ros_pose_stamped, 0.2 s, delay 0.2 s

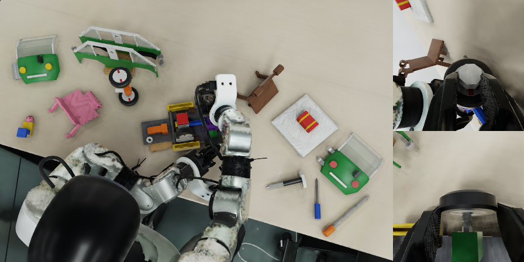R 411 -15 33, 52 57 -63, 49 -81 -33, 52. L 288 -81 36, 79 -37 -49, -27 51 -82, 20. Camera 55 -128 928, 28 11 -95, 36 -93 0
right_pose: {position: {x: 0.4112, y: -0.0149, z: 0.0331}, orientation: {x: -0.887, y: -0.175, z: -0.343, w: 0.256}}
right_gripper: {position: 0.0516}
left_pose: {position: {x: 0.2875, y: -0.0806, z: 0.0357}, orientation: {x: -0.330, y: 0.798, z: -0.372, w: 0.341}}
left_gripper: {position: 0.0200}

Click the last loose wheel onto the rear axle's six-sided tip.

right_pose: {position: {x: 0.4060, y: -0.0181, z: 0.0342}, orientation: {x: -0.887, y: -0.171, z: -0.342, w: 0.260}}
right_gripper: {position: 0.0105}
left_pose: {position: {x: 0.2877, y: -0.0805, z: 0.0358}, orientation: {x: -0.329, y: 0.798, z: -0.372, w: 0.342}}
left_gripper: {position: 0.0000}
